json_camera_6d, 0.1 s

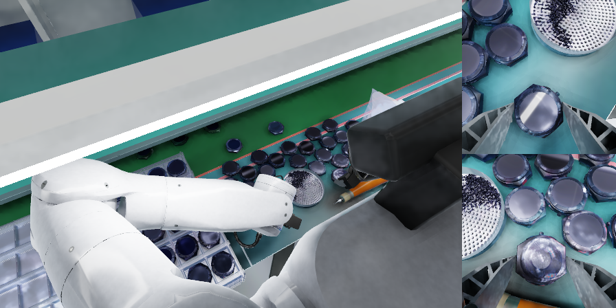R 333 67 814, -28 28 92, 74 -55 39, 54. L 111 173 739, 16 29 94, 90 34 -26, 54. Camera 727, 0 -58 -82
{"right": {"position": [0.333, 0.067, 0.814], "rotation": [-0.617, -0.785, 0.048, 0.736, -0.554, 0.389], "gripper": 0.054}, "left": {"position": [0.111, 0.173, 0.739], "rotation": [0.397, -0.893, 0.212, 0.904, 0.340, -0.258], "gripper": 0.054}}

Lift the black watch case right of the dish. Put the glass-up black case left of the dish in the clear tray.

{"right": {"position": [0.333, 0.062, 0.806], "rotation": [-0.616, -0.787, 0.048, 0.736, -0.552, 0.392], "gripper": 0.014}, "left": {"position": [0.109, 0.167, 0.731], "rotation": [0.402, -0.893, 0.203, 0.901, 0.346, -0.263], "gripper": 0.013}}
